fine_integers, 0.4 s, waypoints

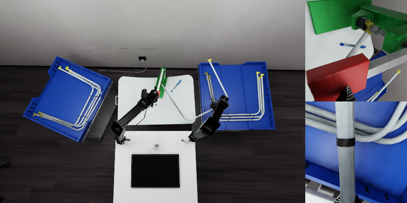R 244 -499 120, 3 -5 -100, -91 -41 -1, 13. L 358 -18 253, 48 -37 -79, 78 -22 58, 0. Camera 6 3 1712, 20 1 -98, -3 -100 -2
24371,-49919,11992,26181,-16906,861,1281,35816,-1781,25263,20504,14386,2575,0

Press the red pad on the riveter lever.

24346,-49988,11971,26217,-16824,856,0,35170,-1256,22847,21097,14799,2491,0
